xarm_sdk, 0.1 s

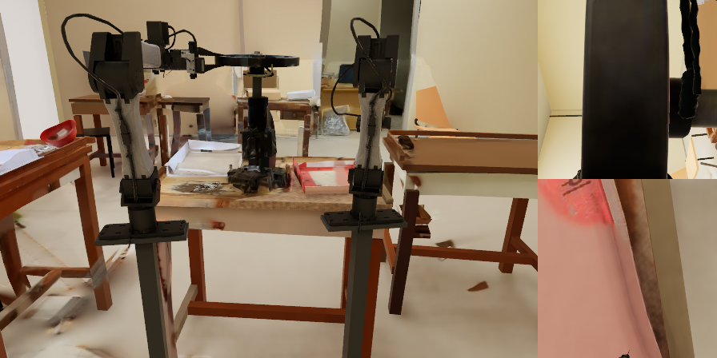R 257 -397 134, 24 -11 -96, -41 -91 0, 0. L 290 76 399, 8 -100 -1, 3 1 -100, 25. Camera -873 83 413, 94 -12 -31, -13 -99 0
right.set_servo_cartesian([257.2, -396.8, 134.0, 179.9, -15.6, -24.4])
right.set_gripper_position(0)
left.set_servo_cartesian([290.1, 75.7, 398.7, -90.7, 1.8, -175.7])
left.set_gripper_position(228)

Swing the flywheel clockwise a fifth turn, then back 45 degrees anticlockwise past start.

right.set_servo_cartesian([257.2, -396.9, 133.9, 179.9, -15.7, -24.4])
left.set_servo_cartesian([271.7, 73.1, 398.7, -90.8, 1.3, -174.7])
left.set_gripper_position(188)
